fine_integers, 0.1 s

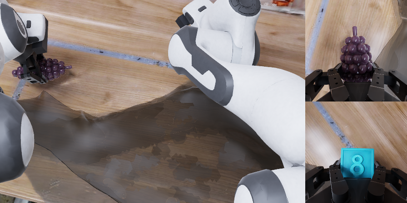R 758 52 81, 18 29 -94, 79 -62 -4, 51. L 629 427 79, 7 -22 -97, -96 -30 0, 44. Camera 107 11 1045, 45 10 -89, 22 -98 0
75797,5231,8051,-26365,-12706,-4311,5092,62858,42651,7854,24069,-17738,2848,4427

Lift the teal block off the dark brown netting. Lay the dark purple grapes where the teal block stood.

73327,4477,11836,-26400,-11149,-3114,1092,63923,39056,9685,24355,-17458,2688,452
